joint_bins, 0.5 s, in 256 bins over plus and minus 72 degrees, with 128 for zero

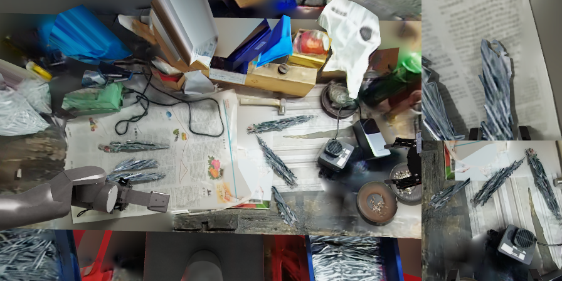R joints 1 98 -19 -90 37 -7 74, 323 -411 259, 1 49 -87, 99 -10 -4, 70. L joints -72 53 126 -112 -18 45 -26, 248 228 13, 0 0 -100, -99 15 0, 41. Camera 219 -18 932, 21 1 -98, 3 -100 0

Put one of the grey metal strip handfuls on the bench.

128 128 128 128 128 128 128 255 125 129 128 126 128 130 125 0
